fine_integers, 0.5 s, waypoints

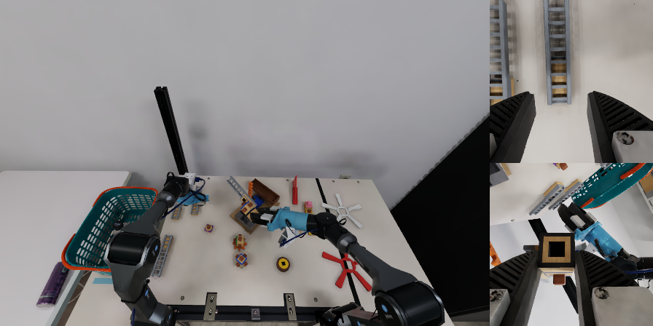R 298 -22 196, 38 84 -39, -70 54 47, 31. L 409 245 80, 32 -2 -95, -3 -100 1, 47. Camera -87 36 853, 70 -2 -71, 1 -100 3
29810,-2176,19555,-6508,20418,10523,3097,40907,24543,8001,30850,-363,5069,4714

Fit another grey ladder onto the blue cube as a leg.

29822,-2171,19577,-6491,20427,10534,0,41543,25098,2069,31030,127,4113,4728
